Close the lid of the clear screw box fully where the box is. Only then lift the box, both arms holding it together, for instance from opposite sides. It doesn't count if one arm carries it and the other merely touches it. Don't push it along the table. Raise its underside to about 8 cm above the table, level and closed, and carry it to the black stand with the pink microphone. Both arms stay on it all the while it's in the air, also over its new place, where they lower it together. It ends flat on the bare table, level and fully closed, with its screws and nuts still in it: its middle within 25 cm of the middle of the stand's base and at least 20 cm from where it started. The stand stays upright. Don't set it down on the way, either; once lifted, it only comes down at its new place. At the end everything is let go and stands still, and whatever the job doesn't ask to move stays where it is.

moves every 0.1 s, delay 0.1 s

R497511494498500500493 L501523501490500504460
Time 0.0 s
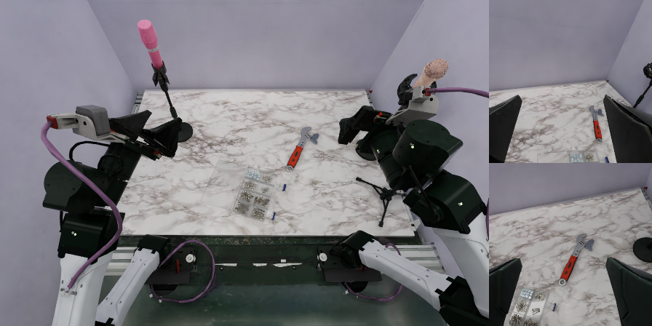C559 R567606347501514599598518496087 L453592340537473589587478457088

R495521488495500500493 L502546502480500509460
R486539477492497500494 L505573500468501514460
R479553469489494500500 L506588497461502518480
R475561464489491501500 L507592498459503520484
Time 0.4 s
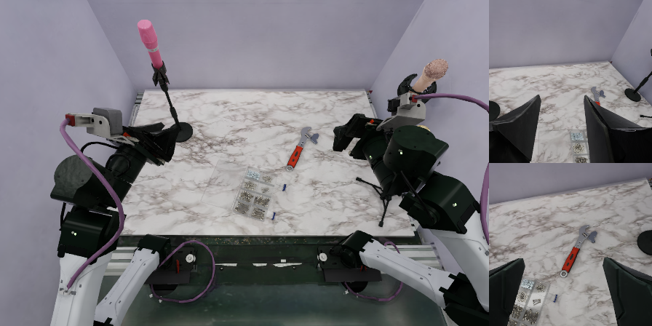C559 R560615343494521598599517502081 L455608340541497591588476459036

R476561464489492501500 L505590499460502521494
R476561467489492501500 L505587501462502520500
R475560468489491501500 L505583502465503519500
R474563470488490501500 L504581506468503518500
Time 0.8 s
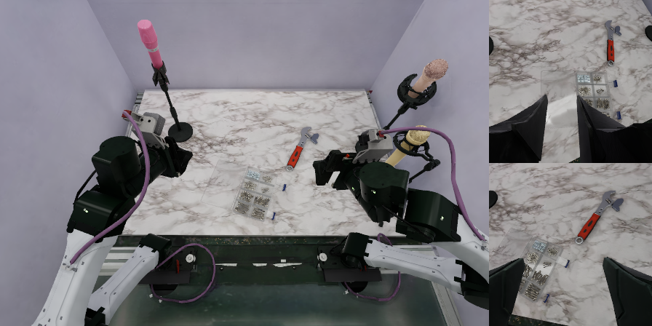C559 R549633331477532592597518518081 L459636340542542580591477464030

R474564471489489502500 L504583509469503518500
R474563472489489502500 L505587512469504517500
R472563472489487503500 L505587514470504516500
R470562474489485504500 L503585518473504515500
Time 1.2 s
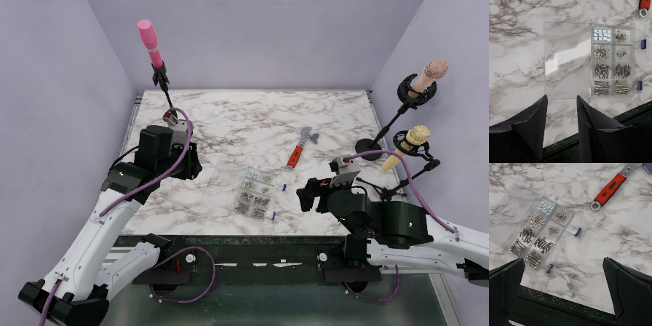C559 R542655322467545583594517529081 L461663344534574558593481469030

R470563476488483505500 L503583520476505514500
R476560482489485505500 L502572523482504511500
R481555486491486504500 L502564525486504508500
R489539493494490503500 L501546520491503506500
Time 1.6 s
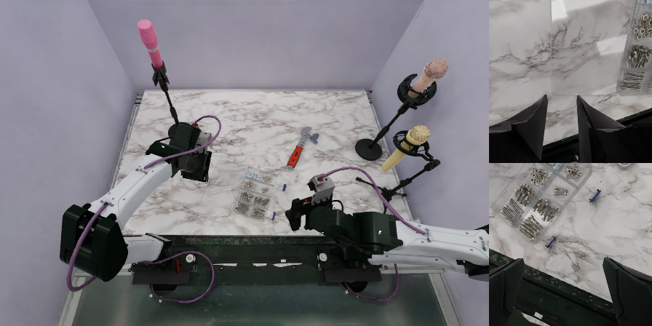C559 R537678316458556572590519538081 L461689347524592531595485471030

R495527498497494501500 L499531515495502504500
R495511500499496502500 L498512512
R495503500501497502500 L499500511
R496499500502497502500 L498496510503500500500
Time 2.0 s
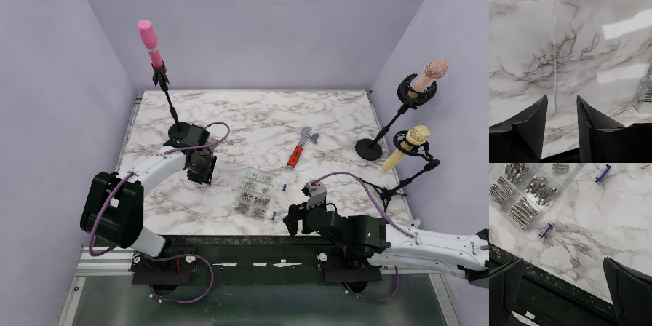C559 R536685315455559568589521540081 L461698349521595524595486471030

R497499501502498501500 L498496508
L498496507
L498496507
L499496507
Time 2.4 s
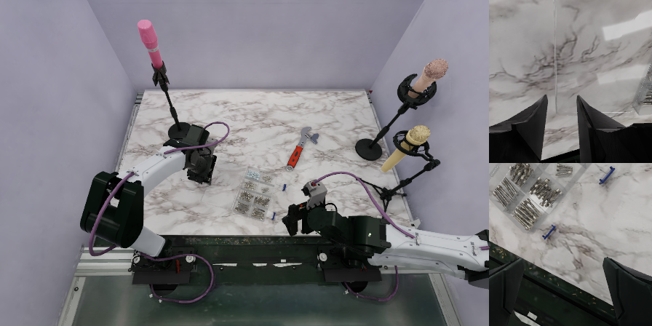C559 R536685315454558568588522541081 L461698349521595524595486471030

L500496507
L500496505
L500498503
hold
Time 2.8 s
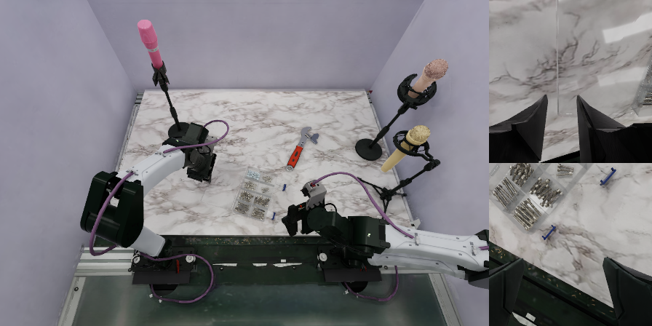C559 R535685315454557568588521543081 L461697351521594526595487470030

hold
hold
L501502502500500500486
L502503505500501500486
L503505507500501500489
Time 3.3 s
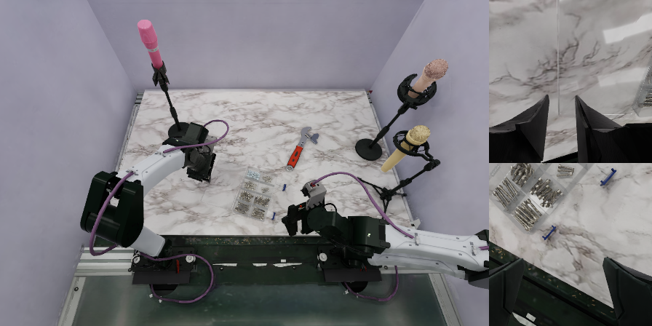C559 R535685315454557568588521543081 L461697351521594526595487470018

L503505508
L503505508
L503504508
L503503507
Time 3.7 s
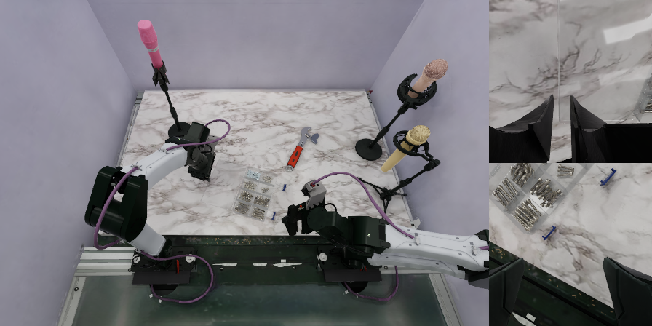C559 R535685315454557568588521543081 L462699353521594525594487470017

L502504504
L501506502
L501508501
L500511499
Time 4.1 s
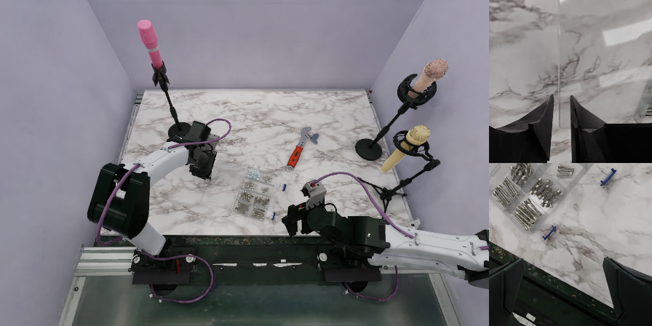C559 R535685315454557568588521543081 L463700355521594527594487469017

L500514497
L499516495
L498518493
L497519491
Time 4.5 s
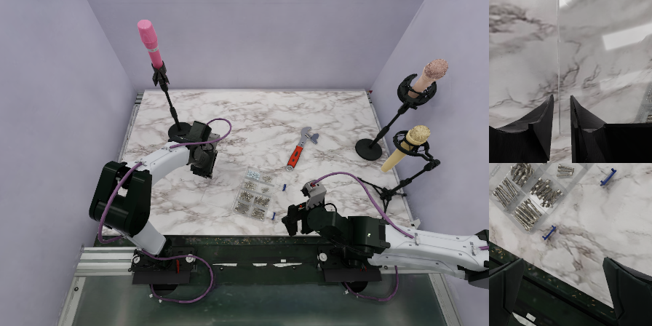C559 R535685315454557568588521543081 L463702357522593528594487469017

L497516491
L498516491
L498516491
L497518490
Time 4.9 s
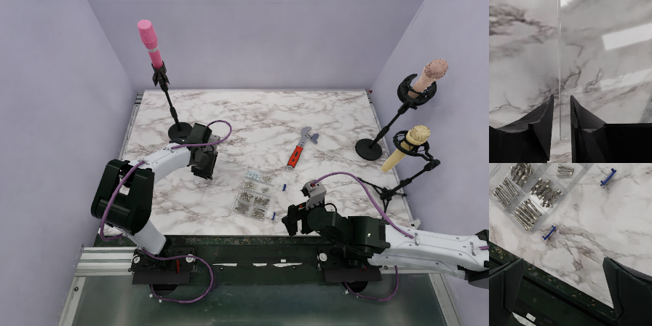C559 R535685315454557568588521543081 L463704357522593528594487469017

L497519490
L497519490
L498519491
L498518491
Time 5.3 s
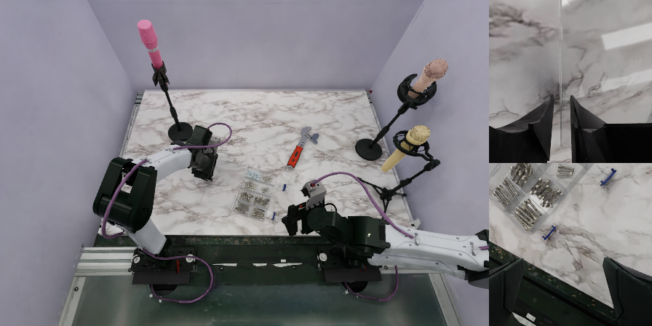C559 R535685315454557568588521543081 L463707357522594528594487469017

L498518491
L498517490
L500500500500500500500
hold
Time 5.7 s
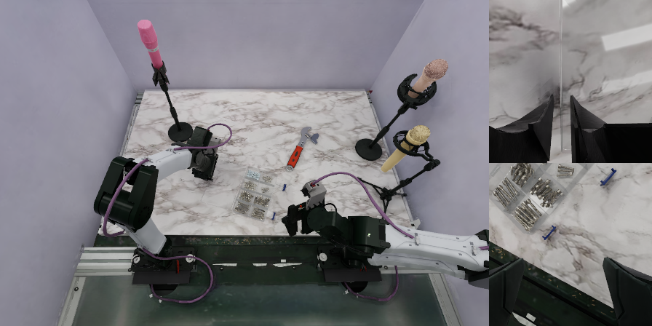C559 R535685315454557568588521543081 L463707357522593529594487469017

L500500499
L500500499
L499500499500500501495
L498500498499500501495
L495498497499499505493
L492497496499498508495
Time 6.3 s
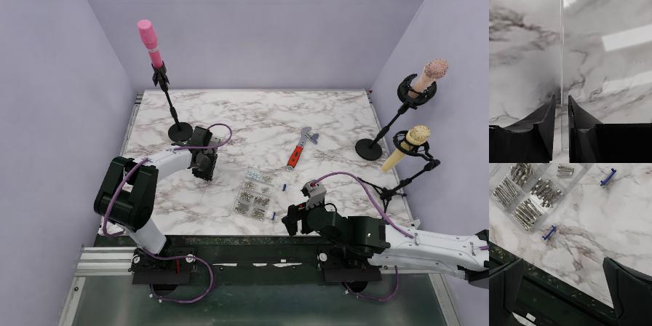C559 R535685315454557568588521543081 L463707358521593529594488469011

L489488494501497516495
L487481491502497523495
L488469491505497531495
L490460491508496534500
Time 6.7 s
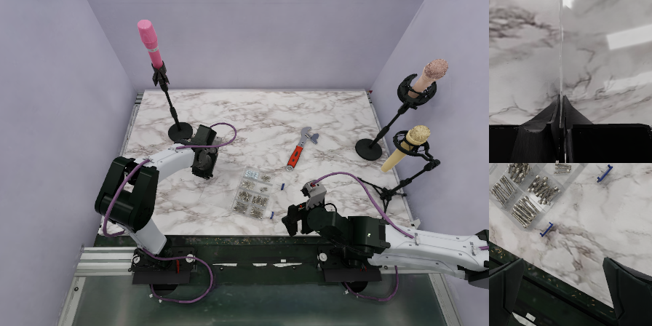C559 R535685315454557568588521543081 L461704358506595532595504469002

L495455490509496535500
L498454489510496535500
L504459489509496532506
L507466489508497529500
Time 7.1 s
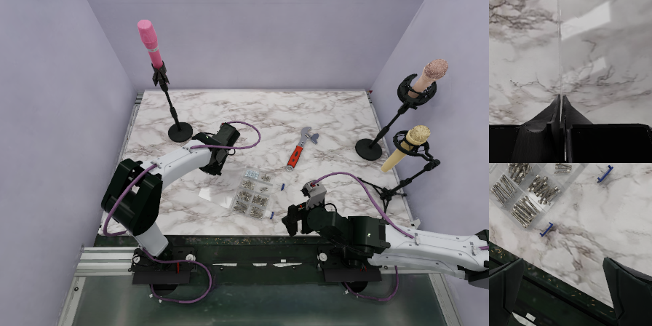C559 R535685315454557568588521543081 L465690358479588543588536469002

L509477491506497522500
L509484493505498515500
L503491493503497509500
L499495494502497506500
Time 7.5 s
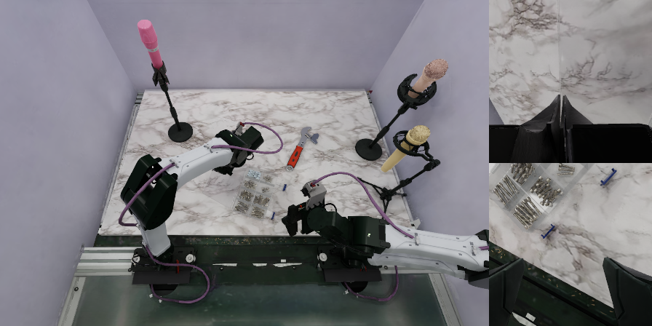C559 R535685315454557568588521543081 L470684358466581547580552470002

L496497494502497504500
L496497495501498503500
L496498495501498503500
L496498495501498503500
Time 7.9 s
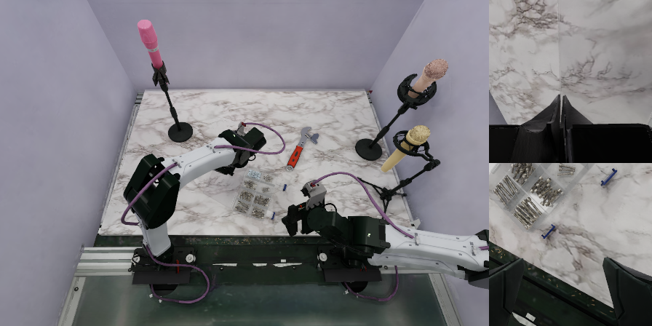C559 R535685315454557568588521543081 L470684357465581547580552471002

L496498495501498503500
L497498496
L497499498
L498499499
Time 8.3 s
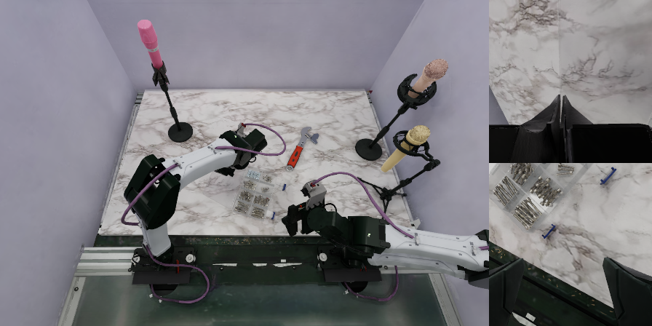C559 R535685315454557568588521543081 L469684356462580548580554473002

hold
hold
R500500500500500500468 L498500501499501498540
R500500500500500500468 L497500501499500495540
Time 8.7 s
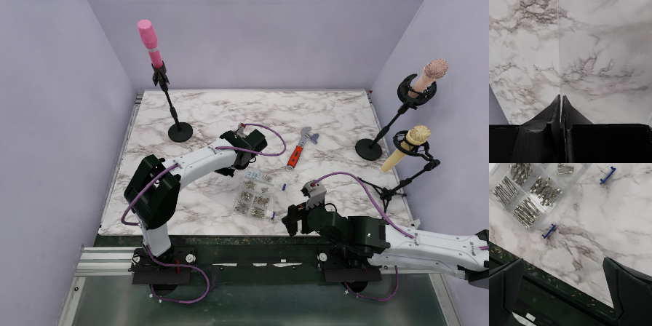C559 R535685315454557568588521543073 L469683356462579547580554473010

R500500500500500500476 L497501501498500485540
L499501500497499475535
L501506498496498462531
L507509498496499451518
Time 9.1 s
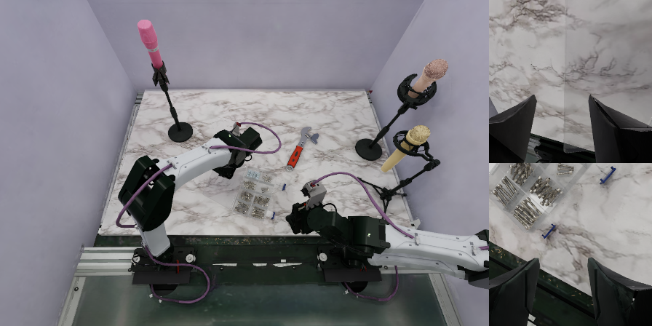C559 R535685315454557568588521543049 L466684356470584544587544476072

L519518496496500445500
L530524496496502441500
L544523496498504447500
L553518496499505453500
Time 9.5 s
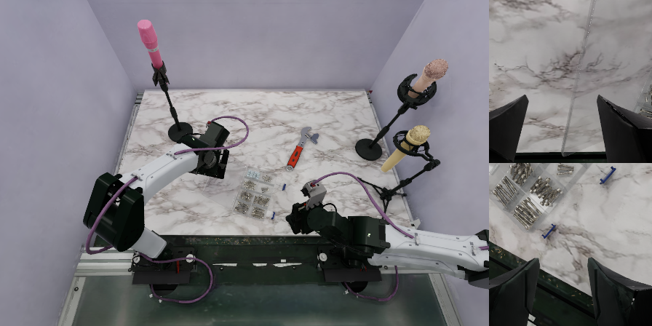C559 R535685315454557568588521543049 L464692352506592538599501483073

L552498499502506465500
L545481502504505474500
L542465501505505482500
L541456498505504486500
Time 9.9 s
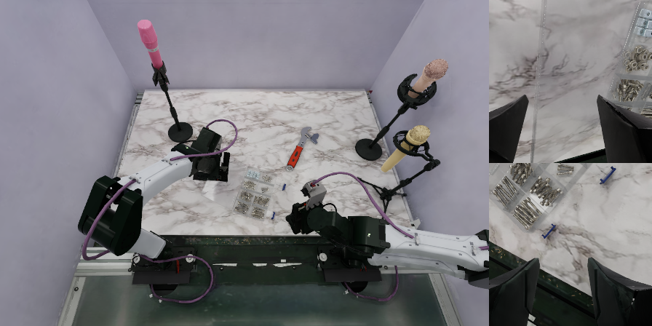C559 R535685315454557568588521543049 L473694351524590536597481484073

L550448495504504489500
L555447490503503490500
L563456484502502492500
L567467480500501493500
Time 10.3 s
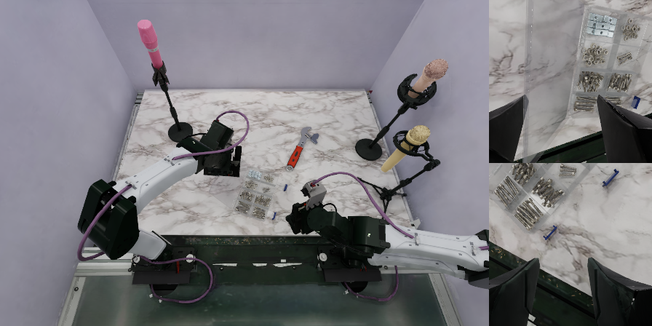C559 R535685315454557568588521543049 L488679349531586540595476478073

L562487480498500496500
L556501483497498497500
L553516485498498497500
L554524486499497496500
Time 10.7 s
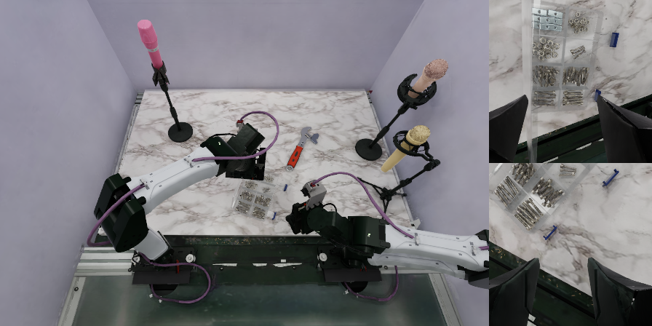C559 R535685315454557568588521543049 L505678343531587538594476477073

L552533488500498495500
L551537493501498493500
L542538499502499491500
L533541501502499491500
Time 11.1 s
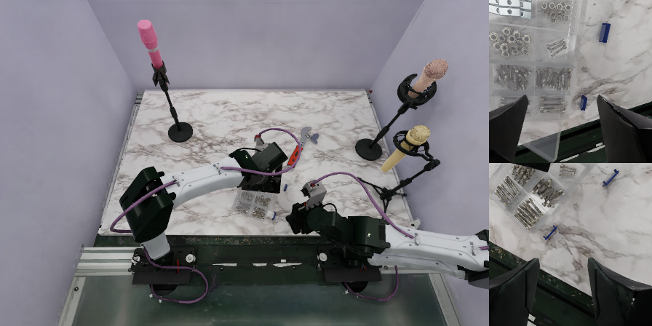C559 R535685315454557568588521543049 L518690337528589537595479478073

L522534502502499492500
L517526502502500493500
L514516503502501493500
L513511502502502493500
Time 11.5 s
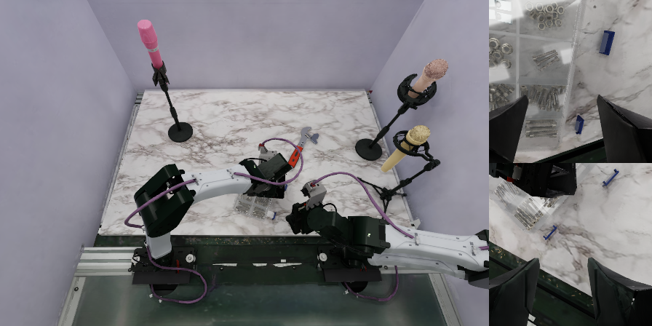C559 R535685315454557568588521543049 L520699338529588539595477481073

R499499500500500501500 L510508500501502494500
R498498500 L508507499500502495500
R492496504500501504500 L506493498500502496500
R487494507499503507500 L506479497499502497500
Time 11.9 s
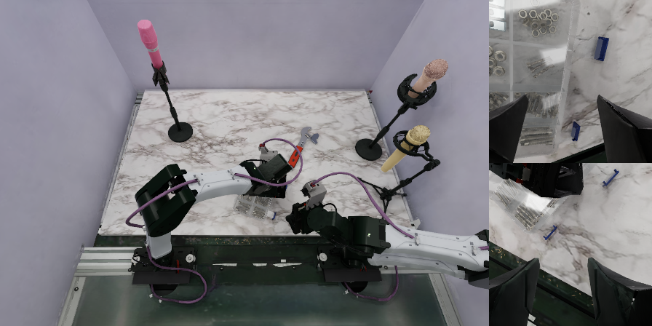C559 R535685315454557568588521542049 L521699339531586540595475480073

R477493517498507511500 L485474506499502494500
R469493525497509514500 L465470516498502491500
R463496531497512515500 L440477522498503488500
R460495533497512516500 L421487526498504487500
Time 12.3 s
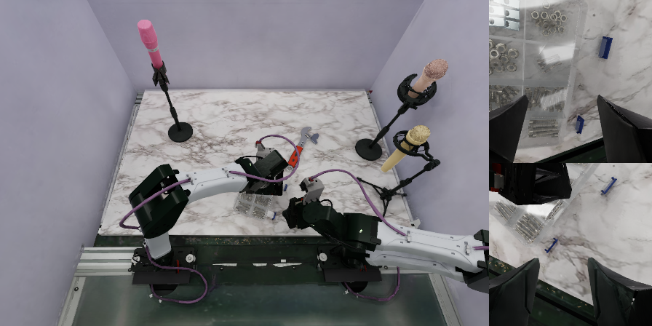C559 R532687322459558571591525532049 L512694342531587540595474484073

R457495532499511518500 L437504518498506488500
R456494533500511519500 L462516509499510488500
R457494531501509519500 L496519501501512489500
R460498528502507517500 L514519496502513490500
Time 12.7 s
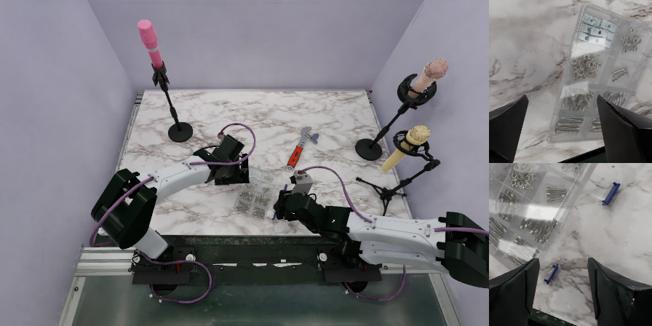C559 R527696330466561572594529519049 L490699348532587537595470490073

R467500521502504513500 L523511497504511490500
R473501515503502511500 L525507498503509491500
R479498510502501509500 L521504497502507492500
R484498507502501507500 L518501497502507493500
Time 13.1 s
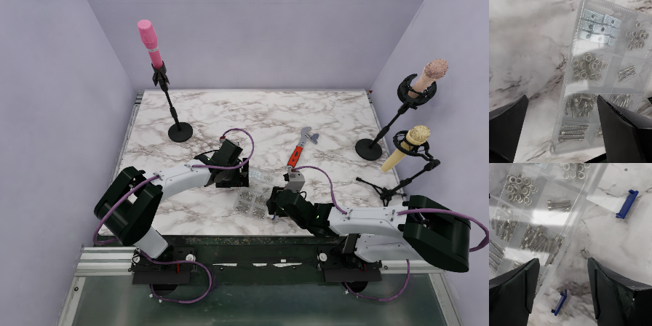C559 R522700334467560573593533516049 L493702348535586537594468485073

R489497504501500505500 L514500498501506493500
R492497503501500504500 L512499498501505493500
R494496502 L511500497501505494500
R494496502 L511500497501505494500
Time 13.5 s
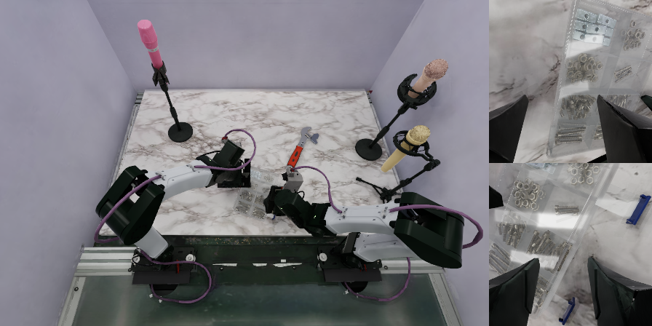C559 R521701334466558574592535515049 L494702348537585538593467485073

R494496502 L509500497500505494500
R494497502 L507500497500504496500
R495497502 L505499498500503497500
R495497501 L502499500
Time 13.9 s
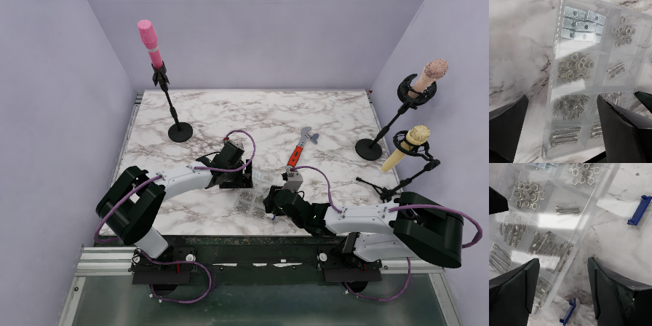C559 R520700334465558574592536515049 L497702347542583536591462481073

R497497501
R498498501
R498498500 L498501500
L498501500
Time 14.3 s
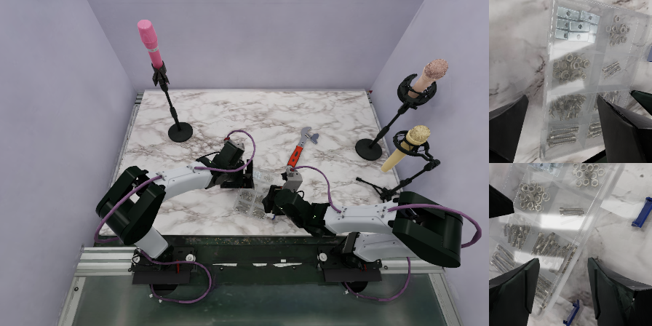C559 R519700335464557574592537516049 L497702347543583536590462480073

hold
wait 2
R497502502 L502501499500500501478
R495505503500501499500 L505501499500500501478
R491505504 L506501499500500501484
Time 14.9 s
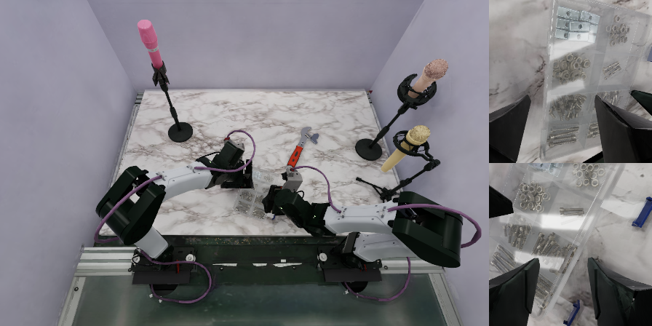C559 R519701335465558574592537515049 L497702347543583536590462480053

R489503504 L507500499
R493502503 L506498501
R495502502 L506496503
R496499501501500500500 L506495503
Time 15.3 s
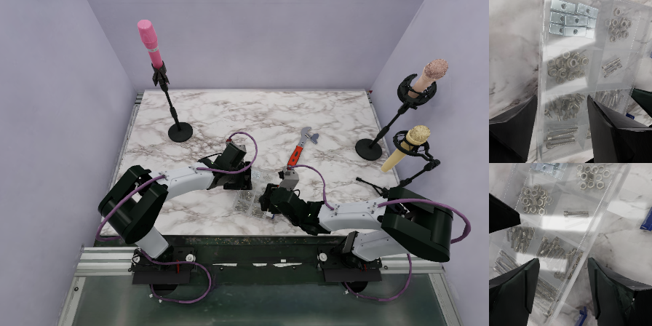C559 R517701337465557574591538514049 L497703346542584535591463479052

R495497500 L507494503
R494494500501499502500 L508493503501500497500
R493491500502499503500 L508492503501500497500
R491489501502499504500 L508491503501500497500
R491488501502499504500 L508491503501500496500
R490486501502499505500 L508491503501500496500
R490486501502499505500 L508491503501500496500
R490486501502499505500 L508491503501500496500
R490487501502499505500 L508491503501500496500
R490486501502499505500 L508491503501500496500
R490487501502499505500 L508491503501500496500
